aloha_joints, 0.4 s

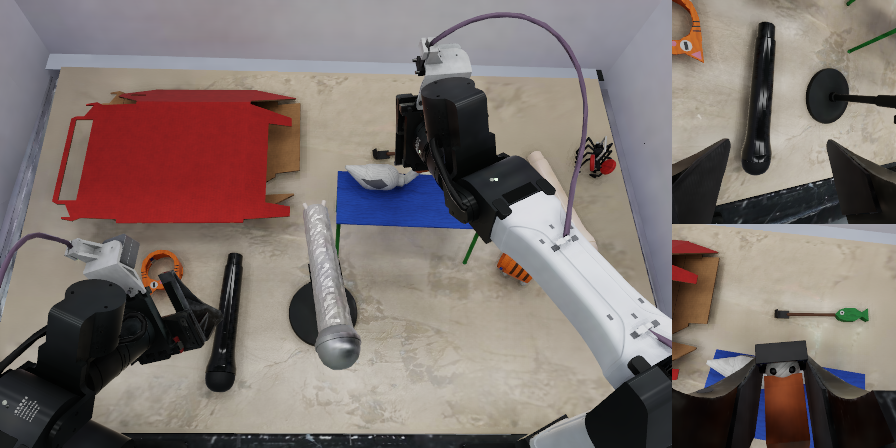R joints 25 94 83 -22 15 10, 447 -123 224, 84 13 -53, 15 -99 -1, 37. L joints -23 37 36 -42 1 -41, 188 197 145, 67 -31 -68, 9 -87 49, 86. Camera 13 10 862, 41 -3 -91, 0 -100 3
[-0.403, 0.645, 0.626, -0.732, 0.026, -0.707, 1.00, 0.439, 1.644, 1.446, -0.378, 0.255, 0.173, 0.43]

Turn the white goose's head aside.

[-0.403, 0.645, 0.626, -0.732, 0.026, -0.707, 1.00, 0.476, 1.703, 1.457, -0.432, 0.381, 0.231, 0.23]
